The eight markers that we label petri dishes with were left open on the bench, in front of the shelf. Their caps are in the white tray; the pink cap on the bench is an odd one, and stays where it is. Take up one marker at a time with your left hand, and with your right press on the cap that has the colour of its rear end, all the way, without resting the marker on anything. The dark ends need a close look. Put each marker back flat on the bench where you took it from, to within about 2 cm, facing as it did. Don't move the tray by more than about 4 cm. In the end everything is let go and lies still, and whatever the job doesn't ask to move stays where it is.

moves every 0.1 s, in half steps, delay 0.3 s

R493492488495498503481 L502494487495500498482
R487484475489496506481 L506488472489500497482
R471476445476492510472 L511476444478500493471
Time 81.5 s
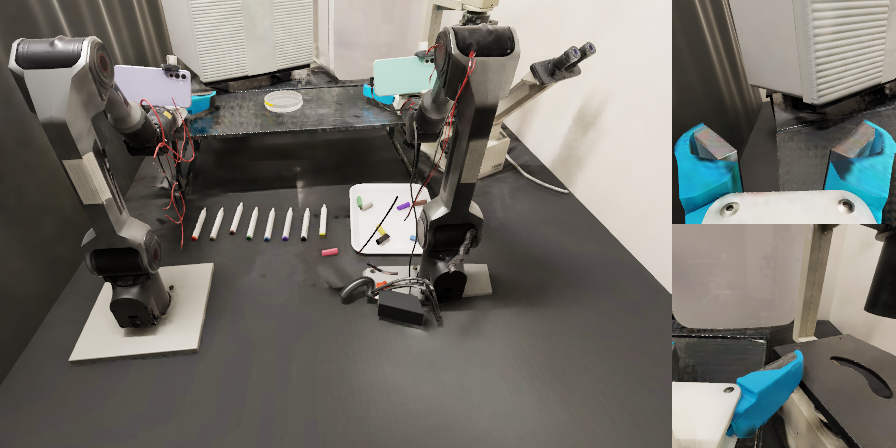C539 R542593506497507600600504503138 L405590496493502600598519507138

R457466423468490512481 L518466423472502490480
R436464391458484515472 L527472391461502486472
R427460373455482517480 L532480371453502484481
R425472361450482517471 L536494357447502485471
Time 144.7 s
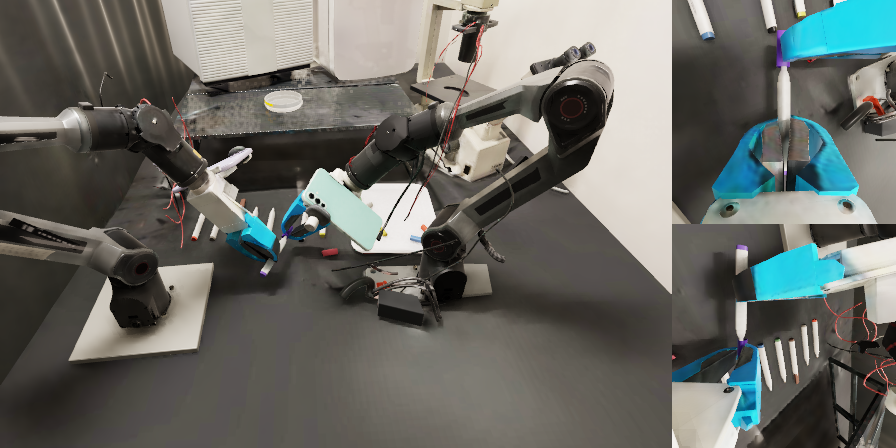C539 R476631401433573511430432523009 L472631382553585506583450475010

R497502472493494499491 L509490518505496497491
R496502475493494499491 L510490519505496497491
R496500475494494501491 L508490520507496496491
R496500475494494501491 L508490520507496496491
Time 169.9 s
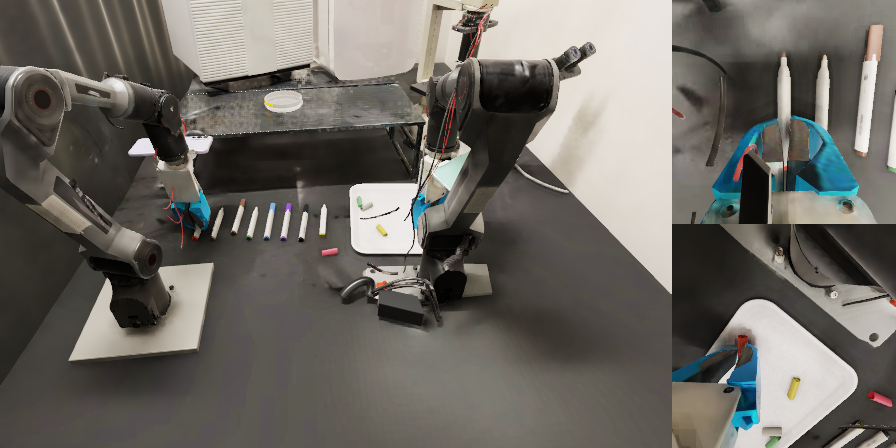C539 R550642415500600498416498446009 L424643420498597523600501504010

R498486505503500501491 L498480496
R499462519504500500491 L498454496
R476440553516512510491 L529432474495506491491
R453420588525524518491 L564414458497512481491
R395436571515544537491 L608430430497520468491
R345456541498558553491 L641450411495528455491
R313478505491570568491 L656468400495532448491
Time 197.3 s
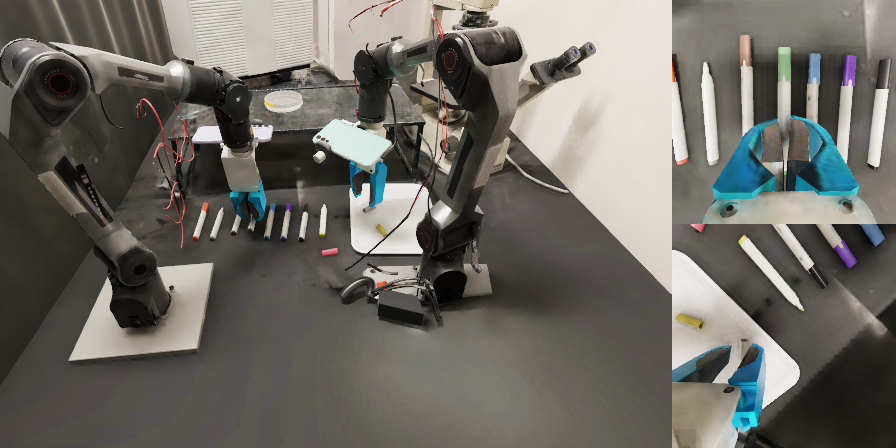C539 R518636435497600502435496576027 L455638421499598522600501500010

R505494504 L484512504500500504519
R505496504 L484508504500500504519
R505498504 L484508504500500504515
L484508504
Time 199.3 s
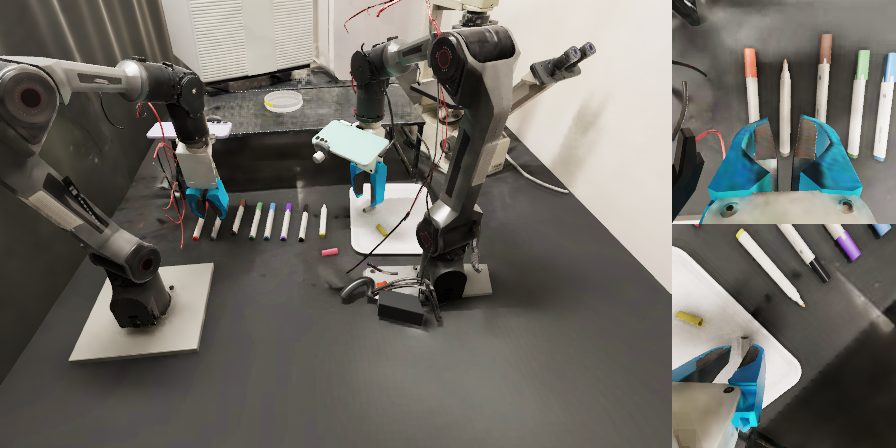C539 R519636436499600501436498577027 L433635420495598521600504503028

L509496500
L509496500
L509496500
L506496499
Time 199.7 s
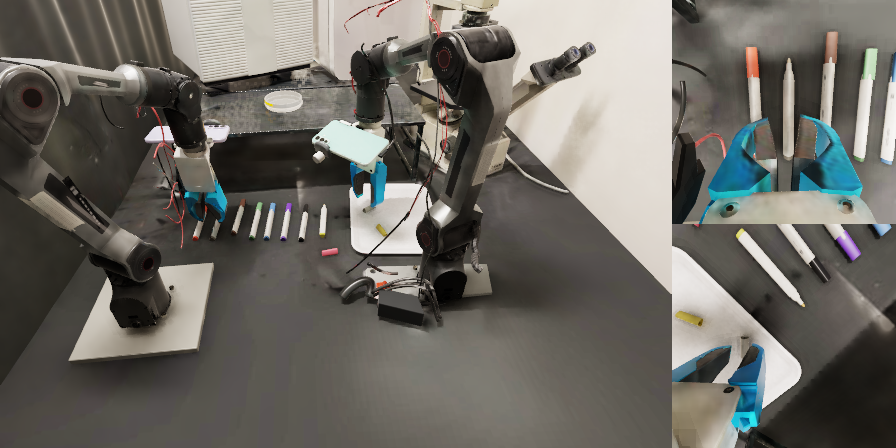C539 R519636436499600501436498577027 L432637420496598522600503503028

L504496500
hold
hold
hold
R507510505497500499500 L500510500
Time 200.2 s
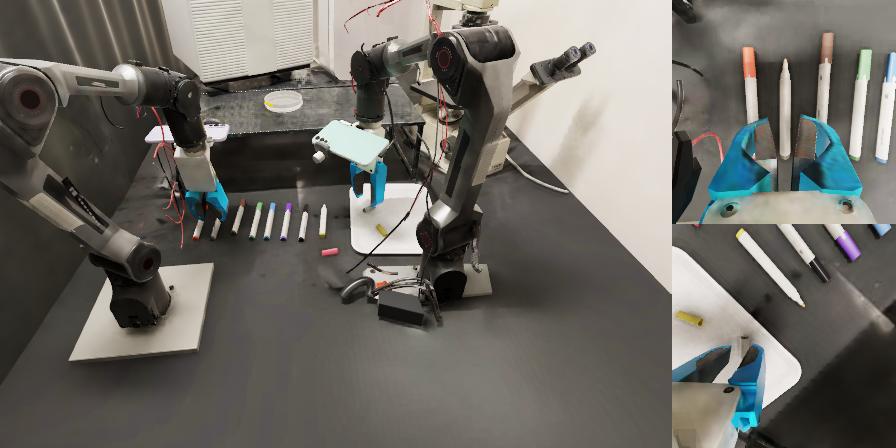C539 R519636436499600501436498577027 L433636420498597522600502503028

R517522511494500497500 L500522500
R515530510494500497500 L500532500
R509534509 L500538500
R503530505 L498534496
R503530501 L497530495
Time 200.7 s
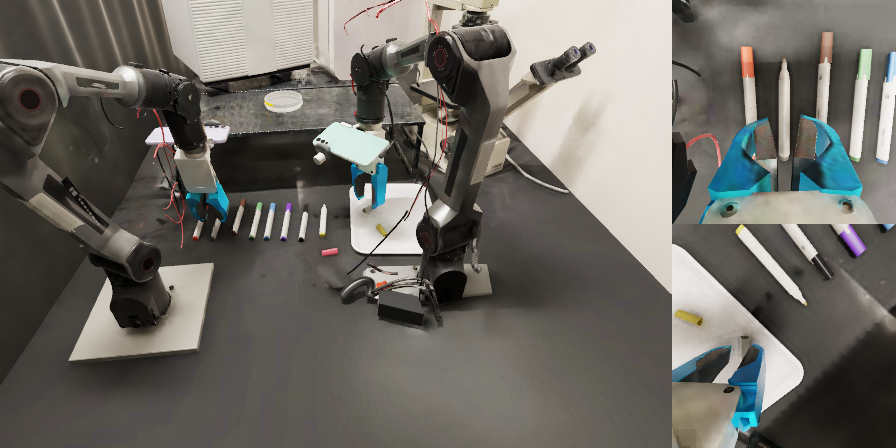C539 R520638436500600499436501577027 L434637420498597523600501502028

R504524498 L495520496
R505518497 L496514497
R504512498500498500473 L495510498497498504473
R505512497500498500473 L495510498497498504473
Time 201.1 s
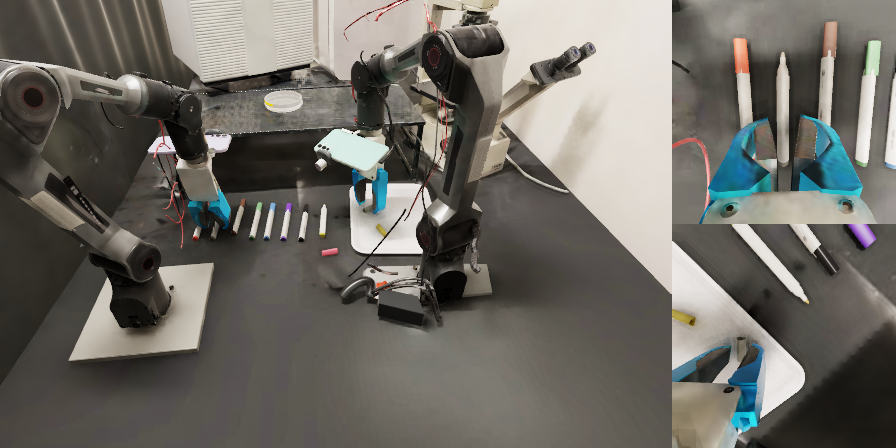C539 R521642437501600498436502577027 L434642419499597523600501502028

R505510497500498500487 L495508498499500503486
R505510497500498500491 L497508499499500503491
R506508495500498500491 L497508499499500503491
R504508495499500498491 L497506499499500503491
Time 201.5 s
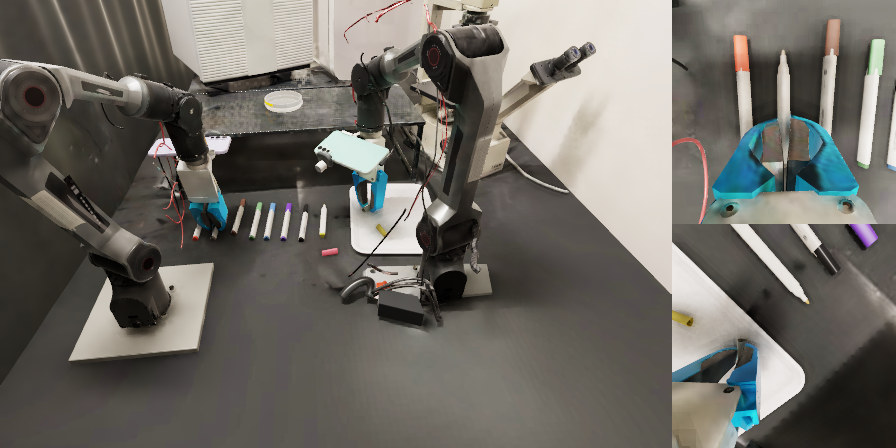C539 R521643437501600498436502577009 L434642419499597523600501503010

R504490495 L497484499
R504470495 L497462499
R490442489508494511491 L518436479496506493491
R476416483518486522491 L543418462495512482491
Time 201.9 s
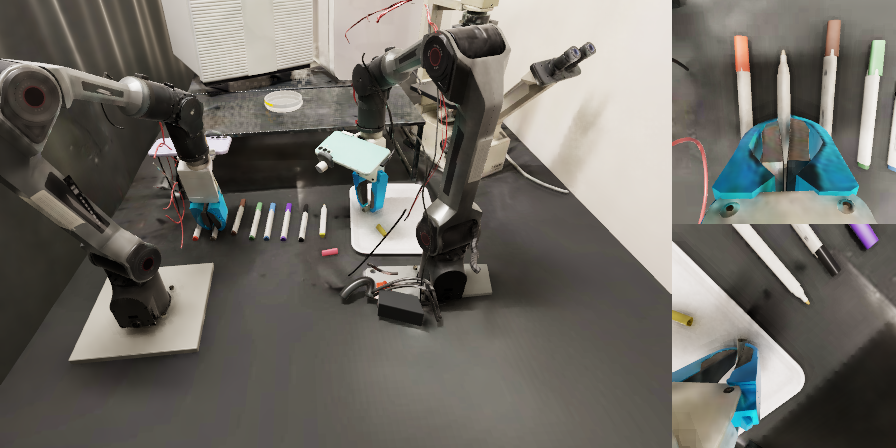C539 R521643437500600499435501576009 L434642419498597523600501503010

R435422466524472537491 L584432427493522465491
R401446444520460546491 L615452401491526453491
R382468433528452553491 L631472388492530446491
R371476439538450559491 L635484382490532442491
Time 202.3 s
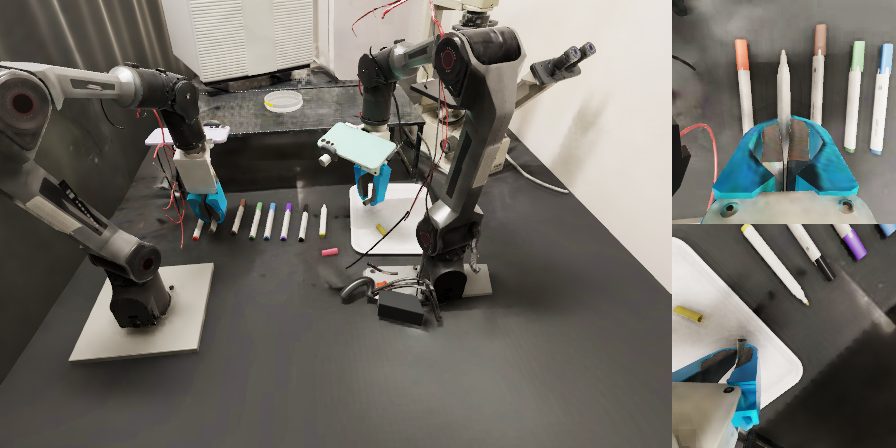C539 R520636436494600505432493573009 L436635417502598521600498500010

R371476443547454559491 L625490389493530447491
R370476446550458557491 L617486405497526452491
R382474451545468547491 L600484427501518463491
R395474455538476539491 L585484442502514470491
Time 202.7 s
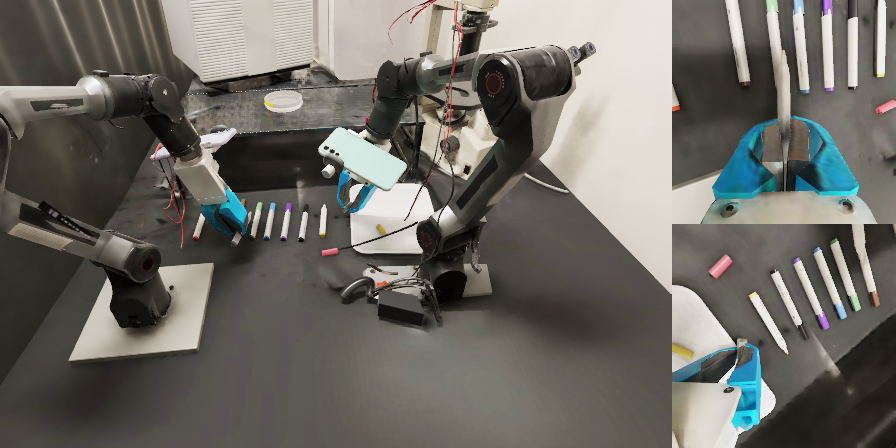C539 R505633424466593512422465552009 L455632399531594513595470486010

R414474466525488525491 L565484459502508478491
R428476470515496519491 L550484470501502484491
R446476479507502514491 L532484483501500488491
R460480485505504509491 L521484493500498491491
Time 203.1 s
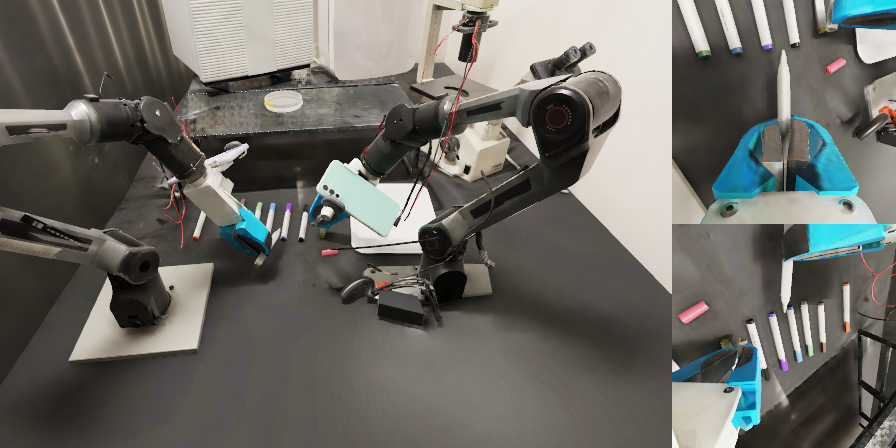C539 R488634413444580521424440526009 L469632387549587507586454476010

R473484492501502506491 L512486498501498493491
R479482500501502506491 L512486498502500495491
R483480502501500506491 L512486496
R483480502502500508491 L512486496
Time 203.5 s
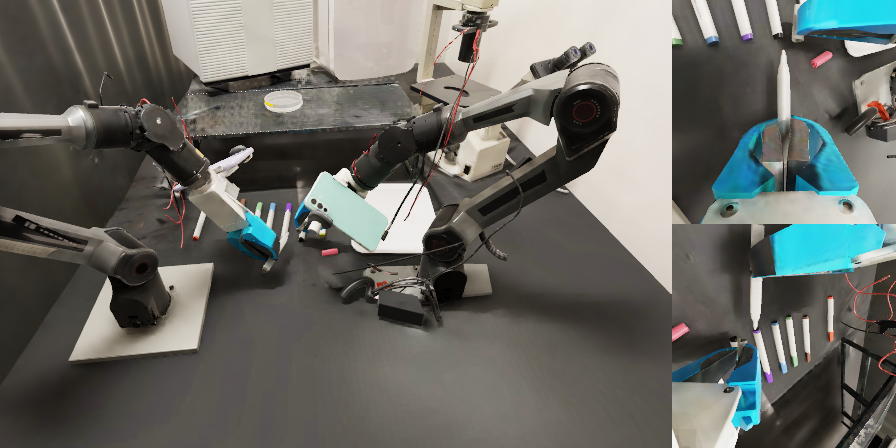C539 R482633409440576525427435522009 L472632384551586507584452476010

R483480502501500506491 L509488500
R483480502501500506491 L507490501
R485484501 L505492502
R488484502 L504494503
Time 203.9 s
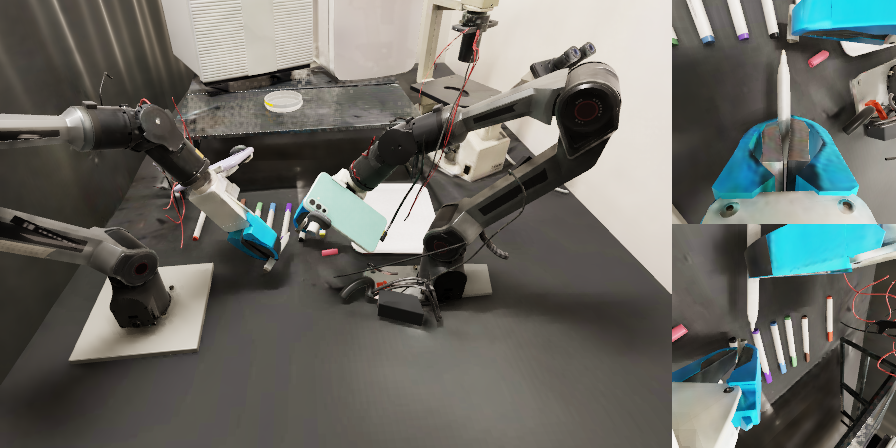C539 R482633409440576525427435522009 L473631384552585507583451475010

R490486503 L504496503
R494492501 L504496503
R496496500 L501496502
hold
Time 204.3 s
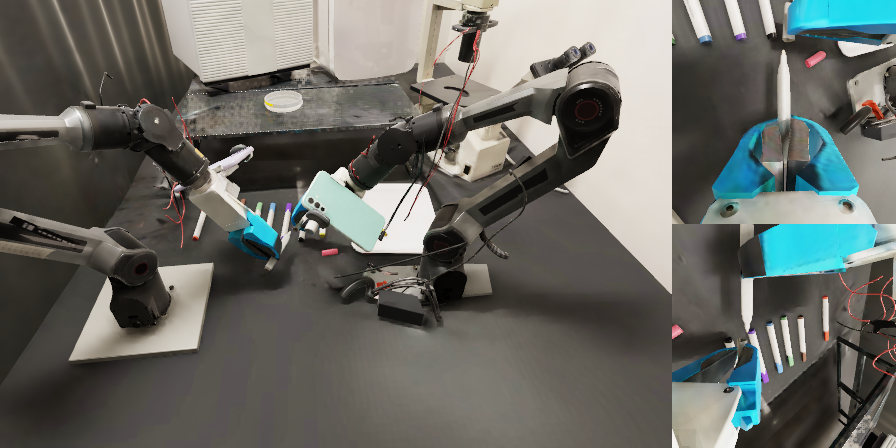C539 R480632409439575525428434522009 L473631384553585507583450475010

hold
hold
hold
R499500494
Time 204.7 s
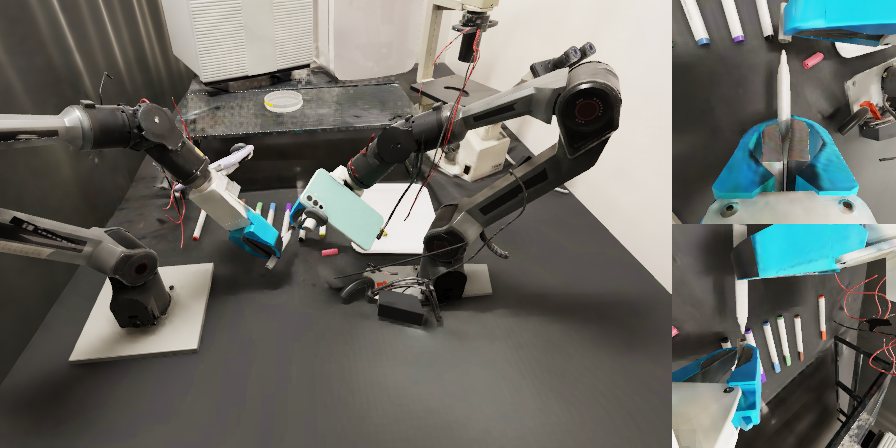C539 R480631409438574525429433522009 L474630384553584508583450475010

R495500487498498501491
R491500478496496502491
R489500470495494503491
R486502460490494503491
R484502456488494504491
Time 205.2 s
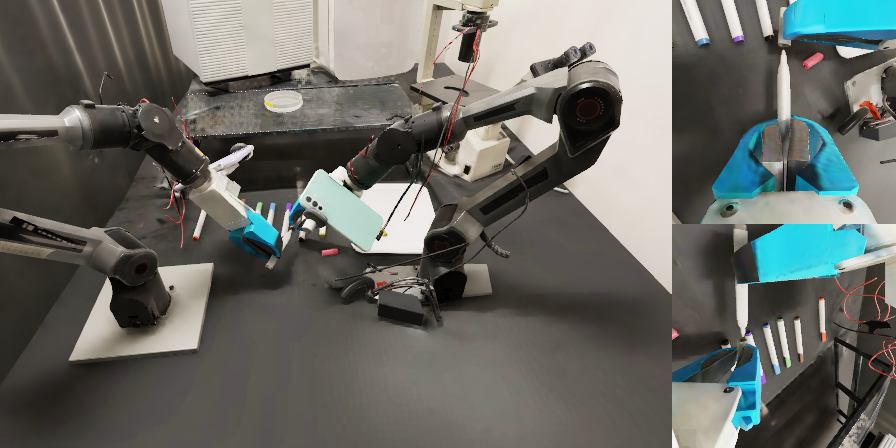C539 R479631408438574525429433522009 L474630384553584508583450475010

R487502457488496504491
R487502457490496503491 L502500504
R493502470494498501491 L504498507
R496502484 L504498512
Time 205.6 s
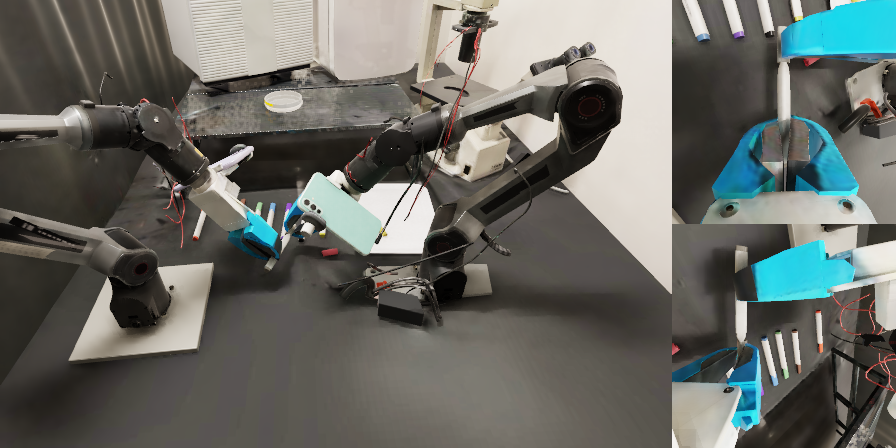C539 R477631402436575520429433522009 L473631383553585506583450475010

R497500490 L505498513
R498500492 L505498513
R498500492 L505496513
R498500492 L505498513
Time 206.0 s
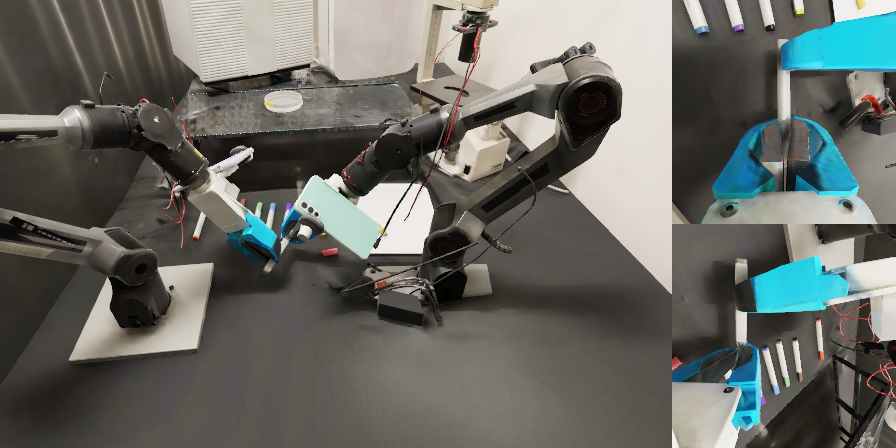C539 R476632399436575517429434524009 L473631382553585505583450475010

R498500492 L504498512
R498500492 L504496512
R496498493 L504496512
R497498495 L504496512
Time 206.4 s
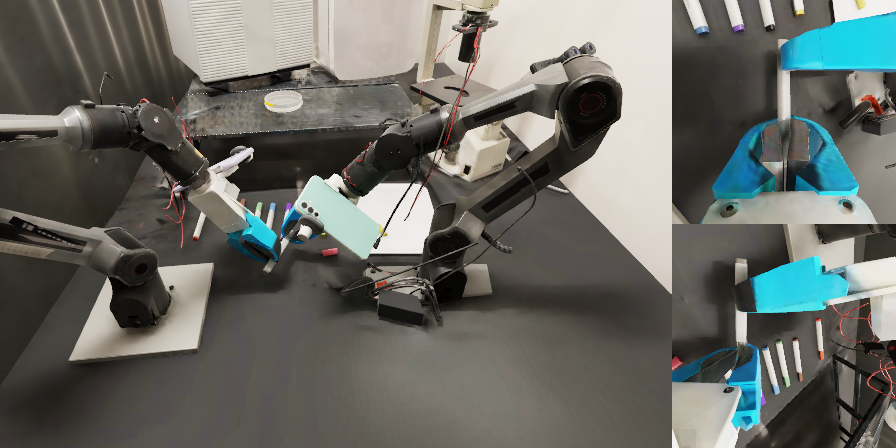C539 R476632399436575517429434524009 L473631382553585505583450475010

R498498496 L502496512
R498498496 L502494512
R498498496 L502494512
L502496512
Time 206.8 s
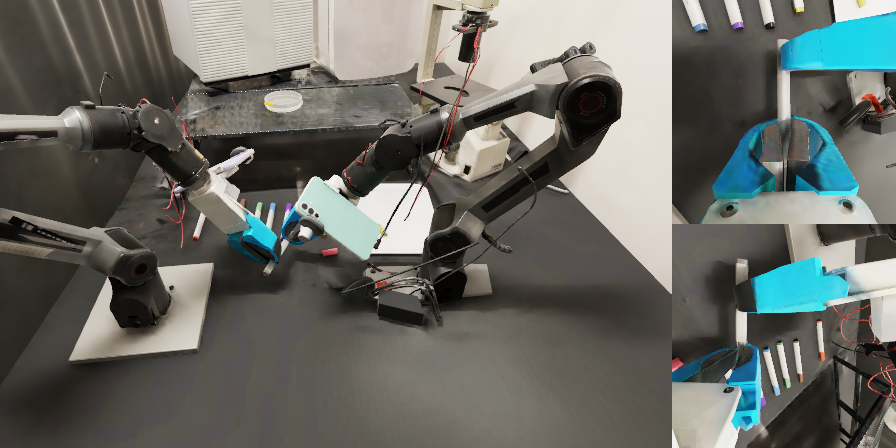C539 R476632399436575517429434523009 L473631381553585505583450475010

L502496512
L502496512
L503496514
L503496514
L503494514
R501498511 L503494514
R505498522504502500491 L503494514
R504498520504502500518 L503494514
R505498513502504499518 L503496510
R506500511502504499514 L502496504
R507502514 L491510471491504505491
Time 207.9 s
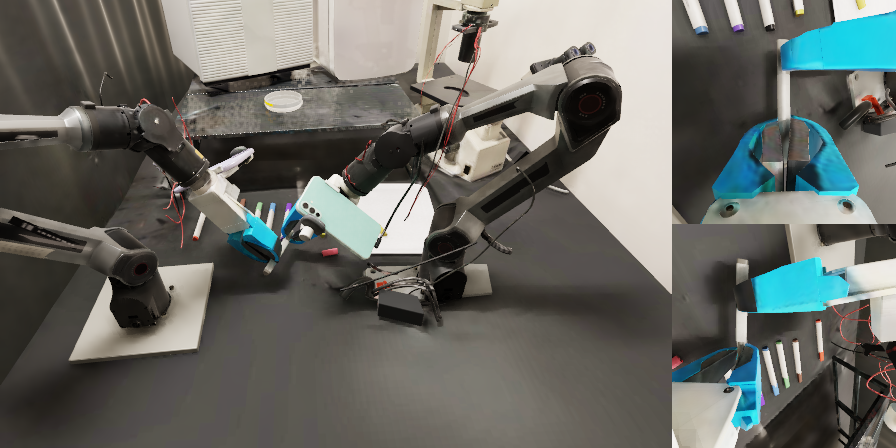C539 R476632399436575517429434522011 L473631382553585506583450475010

R510504515 L485518458485506506491
R508504516 L486518460486506507491
R509504513 L489514465489504506491
R522486507 L494510476492502502491
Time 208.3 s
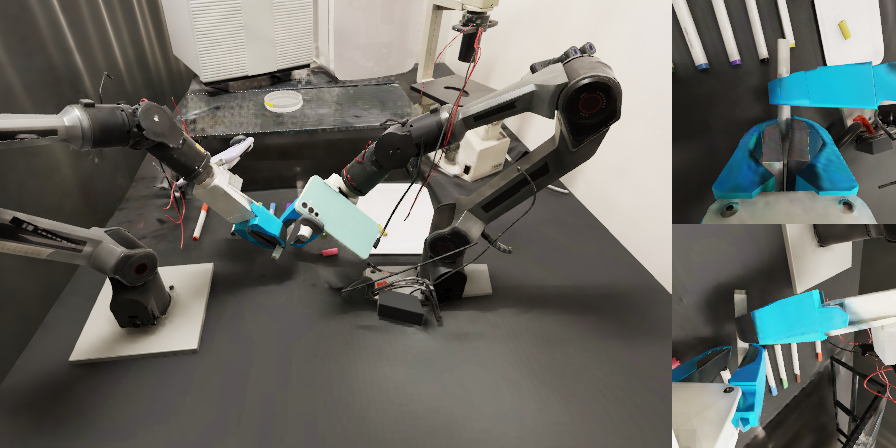C539 R476631399435574517429433522026 L476628389555582513582449474010

R536470499 L495508487
R576468507498496488500 L476506510497498508491
R608474520500492478500 L459504530499494512491
R634494531498480458500 L427500568503486528491
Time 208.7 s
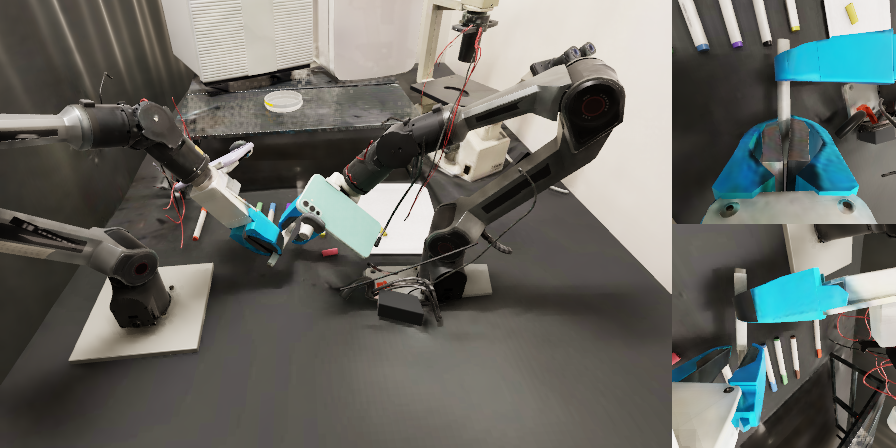C539 R477630400435574518429433522026 L474630385554584508583449475010

R646508532495470444500 L401500599507478544491
R649516539498466436500 L376502621509468561491
R653524546500466430500 L360504630511460569491
R650526550507470435500 L361506627512462561491
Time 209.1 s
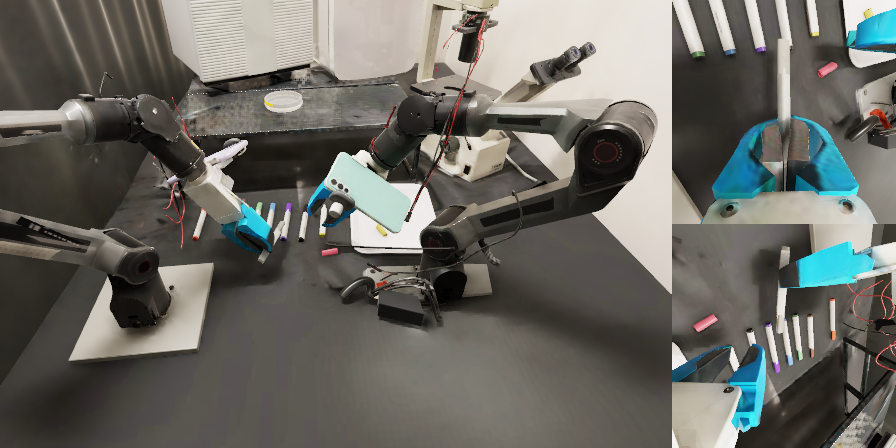C539 R494625407445582519421442521026 L467630390546588510587456479010

R644526551511472444500 L369506621513468554491
R624522543508478455500 L394520596507482535491
R605518537503480462500 L416526580505490518491
R579514526494486471500 L451536553504498507491
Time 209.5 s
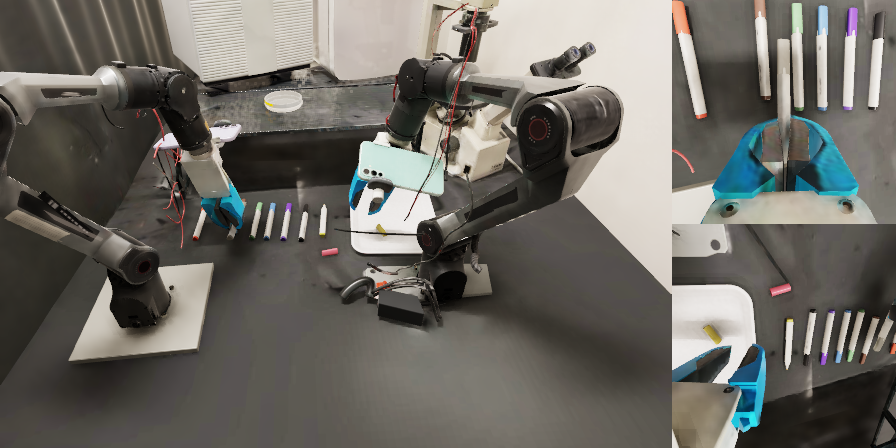C539 R517627417474595516404473506026 L446632409510598519599490496010

R564510518488488477500 L482544534505502502491
R539508506488492486500 L498540517
R520506496491496491500 L498530510
R509506491494498497500 L498516510
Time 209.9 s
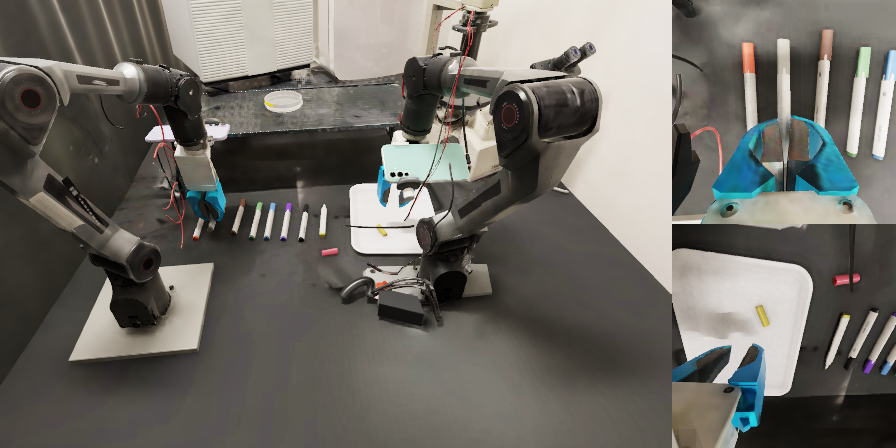C539 R533630424491598518400491497026 L434636419498598521600502504010

R505502488 L497510508
R503502489 L496508509503502501519
R503502489 L495506507501502502519
R503502492 L496504509501502502515
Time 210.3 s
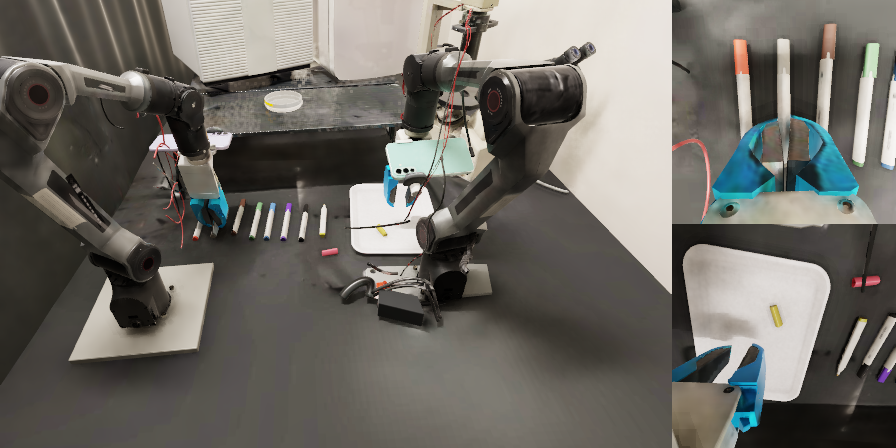C539 R536631425495599514400496495026 L434641420498598521600501503010

R502502495 L497502506
L497502508
L497500508
L497500508
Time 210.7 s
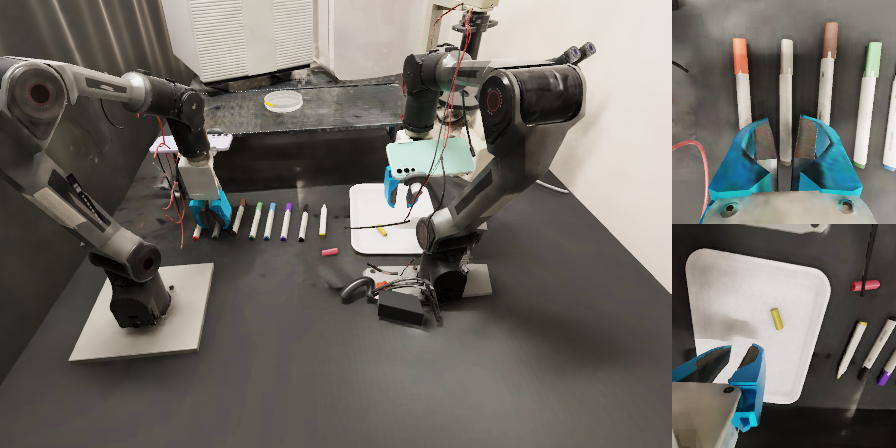C539 R537631424495599513400496494026 L434642420498598521600501503028

L497474506
L498446505
L533422503
L568410500500502500500
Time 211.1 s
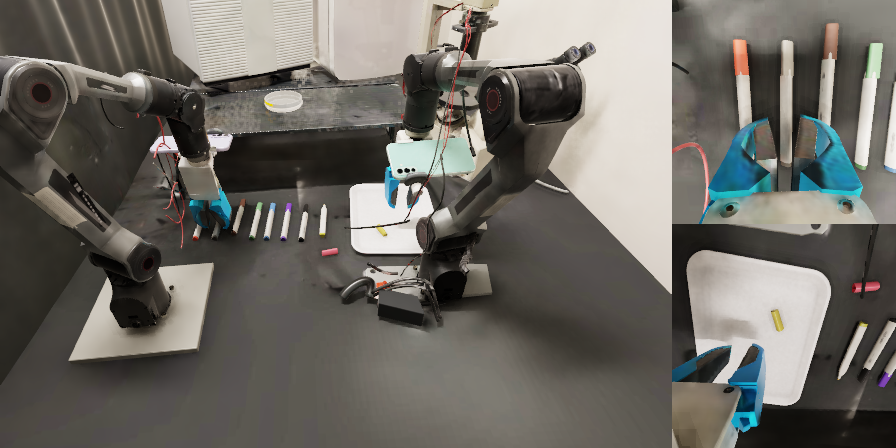C539 R537631424496599512400496494026 L434642420498598521600501503028

L621440498
L653472499500502500500
L670502497
L675512498498500501500
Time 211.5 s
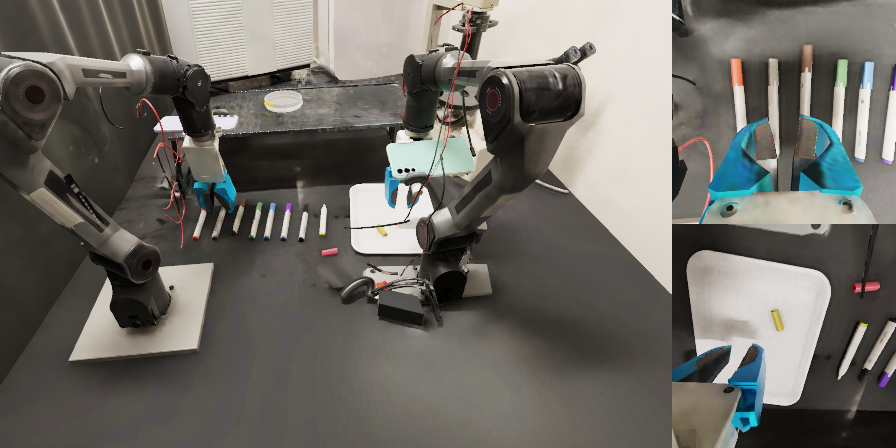C539 R537631424496599512400496494026 L440631422498597522600502501028

L665514500
L653514499
L624516496500500500500
L602516496
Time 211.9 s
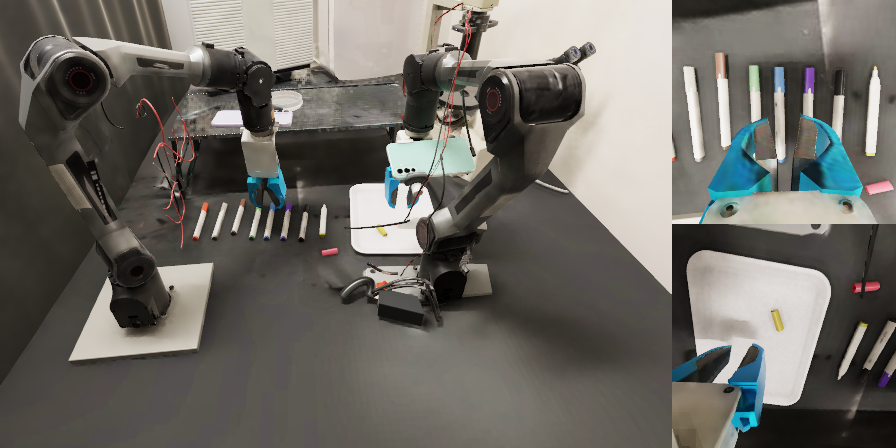C539 R537631424496599512400496494026 L469631424498597523600502498028

L568518496
L546516496
L522508495
L512500496
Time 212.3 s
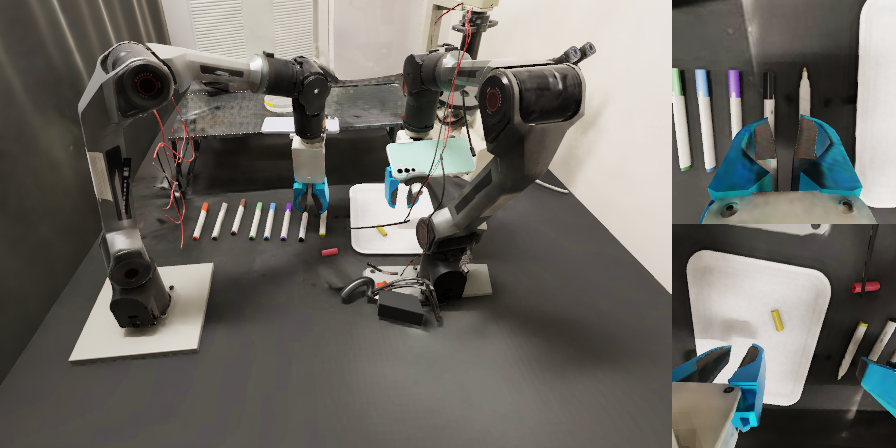C539 R537631424496599512400496494026 L489635425499597523600502497028

L506494495
L504494495
L502494495
L500496496
